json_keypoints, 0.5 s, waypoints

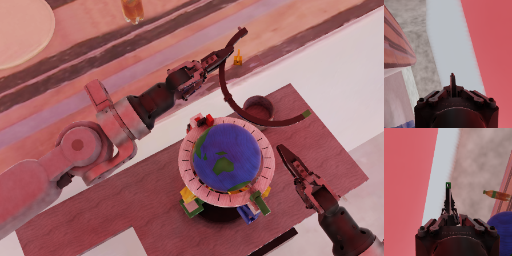R 395 -70 270, 66 71 26, 36 1 -93, 24. L 533 47 331, 66 -71 24, -34 0 94, 12. Camera 99 29 882, 45 8 -89, 18 -98 0
{"right": {"points": [316.2, -155.0, 239.4, 387.3, -70.3, 291.1, 403.1, -69.9, 249.6]}, "left": {"points": [453.3, 132.4, 302.8, 527.5, 47.4, 346.5, 538.3, 47.3, 316.5]}}

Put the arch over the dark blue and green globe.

{"right": {"points": [318.4, -218.4, 198.4, 386.9, -133.1, 256.4, 408.2, -133.1, 199.0]}, "left": {"points": [451.4, 182.5, 340.2, 528.5, 95.9, 372.8, 536.3, 98.3, 354.5]}}
